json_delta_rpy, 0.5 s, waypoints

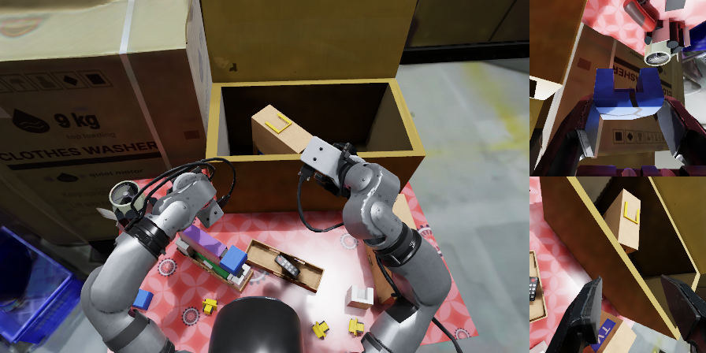R 385 -120 374, 73 24 -64, 66 -51 56, 58. L 384 187 291, 56 38 -74, -66 74 -12, 52. Camera 3 0 899, 55 1 -83, 0 -100 0

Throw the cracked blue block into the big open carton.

{"right": {"position": {"x": -20.7, "y": -21.6, "z": -37.1}, "rotation": {"roll": -6.8, "pitch": 13.8, "yaw": -2.4}, "grip": 0.71}, "left": {"position": {"x": 37.1, "y": -33.1, "z": 44.7}, "rotation": {"roll": 4.0, "pitch": -11.1, "yaw": -10.6}, "grip": 0.14}}
